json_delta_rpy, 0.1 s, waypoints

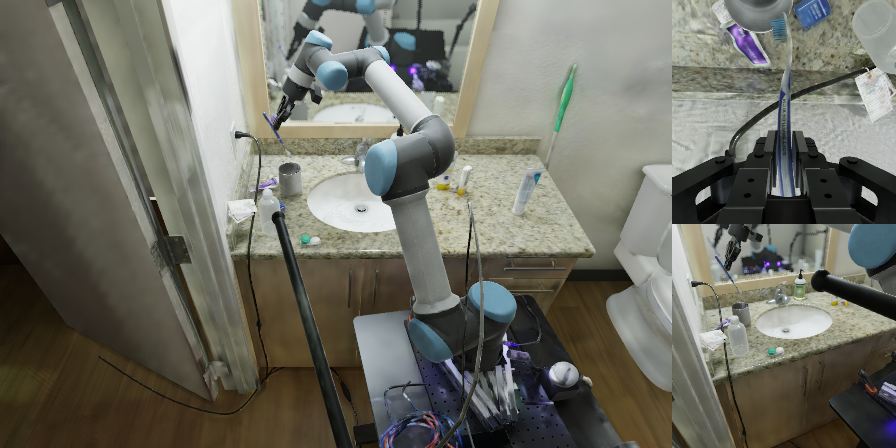R 671 478 300, -6 51 -86, -100 4 9, 10. Camera -574 487 1015, 72 -12 -69, -16 -99 1

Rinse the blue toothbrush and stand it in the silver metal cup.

{"arm": {"position": {"x": 11.1, "y": -3.5, "z": -24.7}, "rotation": {"roll": -0.2, "pitch": 0.0, "yaw": -0.5}, "grip": 0.00}}
